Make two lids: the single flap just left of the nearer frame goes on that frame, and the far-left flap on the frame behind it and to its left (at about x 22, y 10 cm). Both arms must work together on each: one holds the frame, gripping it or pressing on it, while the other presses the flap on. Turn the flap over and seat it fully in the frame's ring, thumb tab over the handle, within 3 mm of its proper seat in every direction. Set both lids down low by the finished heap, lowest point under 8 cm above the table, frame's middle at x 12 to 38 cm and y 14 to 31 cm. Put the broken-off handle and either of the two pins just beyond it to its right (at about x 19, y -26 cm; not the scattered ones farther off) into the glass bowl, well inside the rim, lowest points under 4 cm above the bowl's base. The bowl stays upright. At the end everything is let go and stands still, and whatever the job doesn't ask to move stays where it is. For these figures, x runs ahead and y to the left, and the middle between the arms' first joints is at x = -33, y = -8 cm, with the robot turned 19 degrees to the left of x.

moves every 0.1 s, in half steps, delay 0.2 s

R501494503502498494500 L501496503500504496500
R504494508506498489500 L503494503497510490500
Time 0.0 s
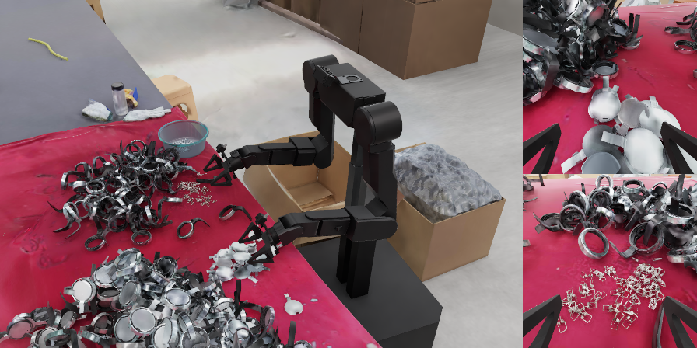C534 R449791670413537469466500594099e558787721 L487789564412537469468502595100e604787593

R504476518509496482491 L503480510491522484495
R503464531514492473491 L503466516489530477495
R502452548519492471488 L502460522486536476493
R504456559523492466493 L503466533484540475500
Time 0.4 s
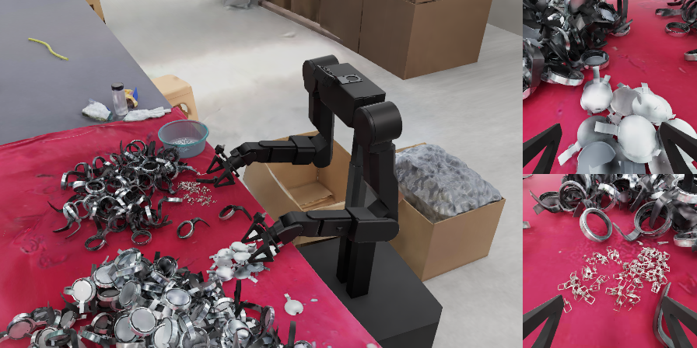C534 R452793671422553468463501593093e556787723 L488791567415548479479507598096e604785588

R509466563522490463490 L508480537484542473494
R507472567522490463494 L507486539485542471500
R508478571525490462490 L508488537483540470493
R507482567523490460493e379380662 L505486538485540471495
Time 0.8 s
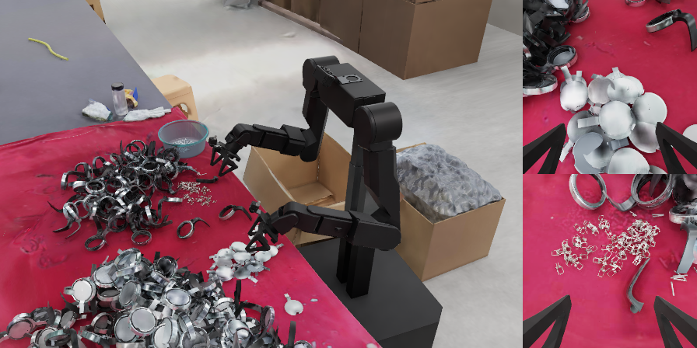C534 R456789682446579473455500589079e543782734 L490788576424565498511516598088e601781573

R505486562522494463491e358326695 L506490541486540469493
R511498581538486465495e368306667 L505492538485540471500
R506498553525488477500 L506496536486540469494
R503502520511494487500 L507504532486538467500e428444429
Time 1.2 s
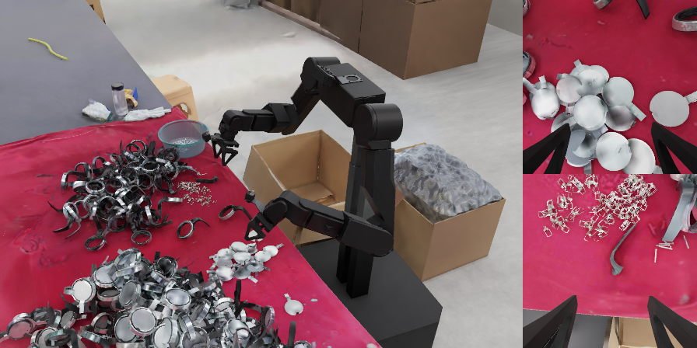C534 R460786693474595481450503586067e524763757 L493787586443581512544518588079e591775561

R502508507505500493500e476462514 L505514532486538467500e424438429
R494504515505502498500e476456519 L513526524479540465500
R490496516 L511540534485536467500
R495500509 L511548529484534469500e414426456
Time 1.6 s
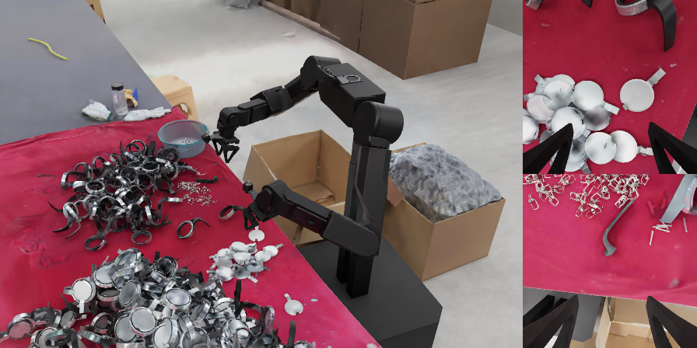C534 R462786696483598487446502584065e515748766 L495787596467593519572512569074e577766550

R496504505e481468510 L509540512487522476500e436442470
R496502505e476458513 L503528497489514483500
R493496514506500502500 L503514492495504490500
R495496507 L498510493
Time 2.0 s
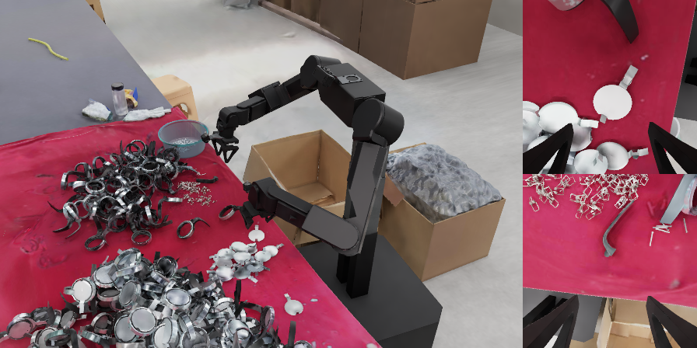C534 R462787696484598487446503584065e512744768 L497794603488598516587502550074e562755544

R497500503 L497502497e496490494
R497500503 L498500495e496490492
R497500503 L496498492
R497500503 L497498490
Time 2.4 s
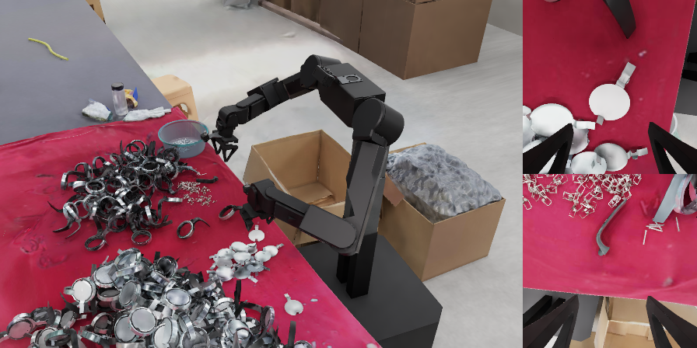C534 R461786698483598488446501584065e511740769 L498795603491598515587500549074e561754543

R497500503 L499500491
L497500490
R497498503 L497500490
L497500490
L497500490
L497500490
L499500491
L500500494
hold
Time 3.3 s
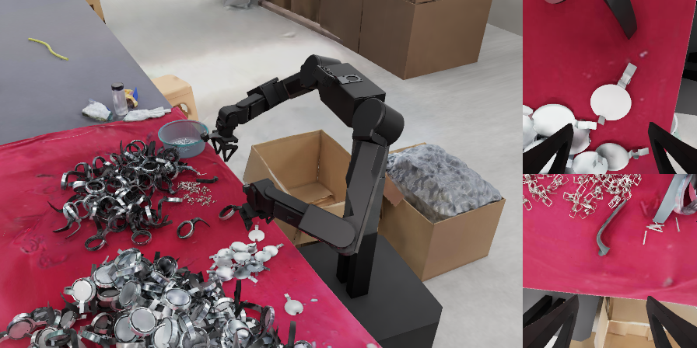C534 R461786698483598488446501584065e511740769 L497795603491599515587500549074e560753543

hold
hold
R495504496502506501500 L499508502
R490508492500512500500 L499516504
R476520478500524500488e469512469 L499534508e488484493
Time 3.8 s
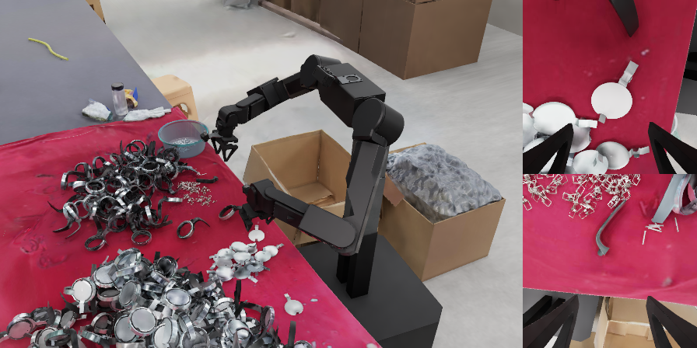C534 R461786698483598488447501585065e510740769 L497795602491599515587500549074e560753543

R469534469501536498488e456520452 L501550515e481482495
R457540461502542501484 L502548501496504499500
R455546454500550500490 L500542500
R458552451500550496486 L502532501
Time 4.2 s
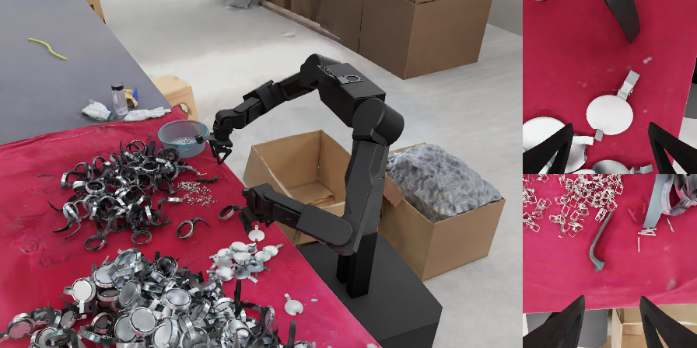C534 R455789695480598493467500594051e504743763 L497802605491598516587500549074e558751542

R456550456499546497491e449522419 L504526508e484488498
R464548472501536498491e458506440 L506520513e482482496
R476544485505524498500 L504510501
R489544490503514499500 L500502496
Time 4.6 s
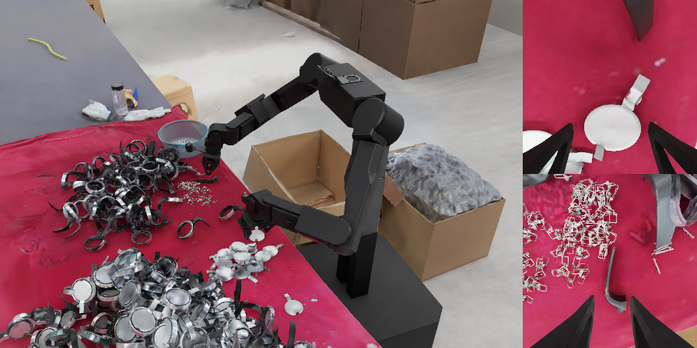C534 R447797686479598498500502600033e497750748 L496807605491598516587500549074e557750542

R500542489 L504506500
R504534500e496498494 L503504499e489484494
R508532503e492494497 L503504499e486480491
R506520507 L500500494
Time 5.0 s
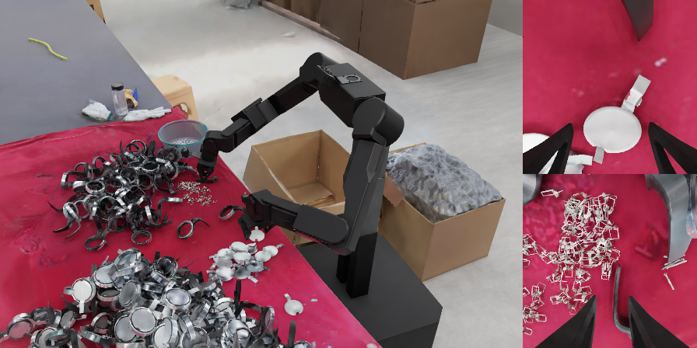C534 R443803684478598500509502600030e494752743 L496808605491598516587500549074e555748542

R493504508
R496504505 L505504504
R498504506 L505502504
R499504504 L503502503e496494499
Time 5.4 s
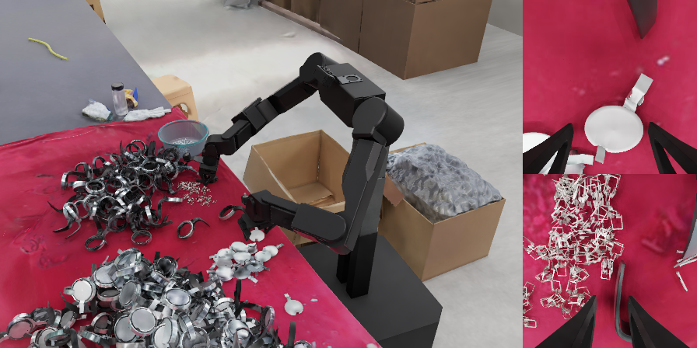C534 R445807684480598501508501600030e494751742 L496808604491598515587501549074e553746541

R499504504 L503502503e496494499
R499504504
R499504504
R499504504
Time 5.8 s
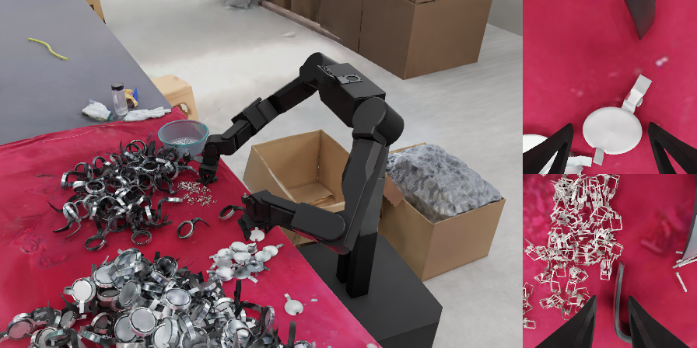C534 R445807684480598501508501600030e494751742 L496808605491598515587500549074e553745541

hold
hold
hold
hold
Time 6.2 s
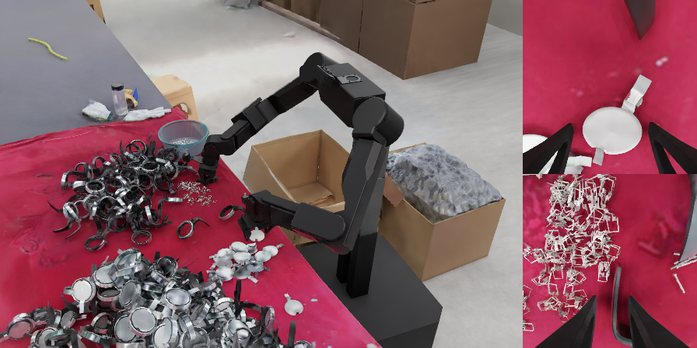C534 R445807684480598501509501600030e494751742 L496808605491598515587500549074e553745541

R501500498500500500494 L503500499498500499494
R500500500500500500494 L503500499498500499494
R500500500501500498488 L500500500500500500488
R500500500500500500488 L498500499500500500488
R501500498500500500489 L498500499499500502488
R503500499500500500492 L498500499499500502488
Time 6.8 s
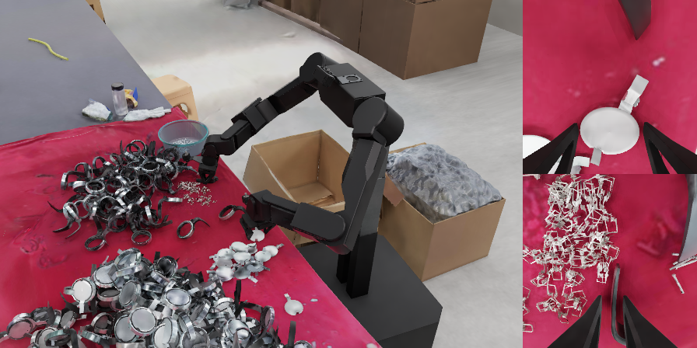C534 R445807685480598502509500600017e494751742 L497808605492598515588500548061e553745541

R501500498500500500493 L498500499500500500488
R501500498500500500495 L499500497500500500488
L498500499500500500494
L498500499500498500494
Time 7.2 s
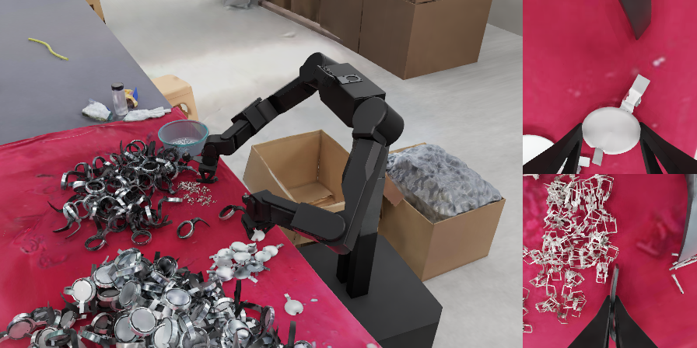C534 R445807685480598502509500600003e494751742 L497808605491598515587500548055e553745541

L498500499500498500494
R501500498500500500504 L500500500500500500504
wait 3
R501488498
R501478498
R492448504 L497492501500502504500
